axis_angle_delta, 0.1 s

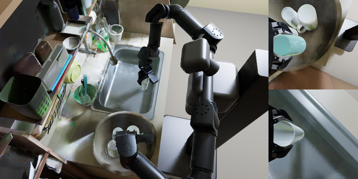R 332 -208 88, 0 0 -100, 69 72 0, 70. L 328 369 268, 0 6 -100, -36 93 6, 68. Camera 237 624 1336, 11 -51 -85, -98 -21 0

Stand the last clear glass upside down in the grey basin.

right position: 0.0 0.0 1.1; rotation: -0.45 0.02 -0.89 0.1; gripper: 5.3
left position: 0.0 -0.1 -1.3; rotation: -0.48 0.87 -0.13 0.2; gripper: 5.3
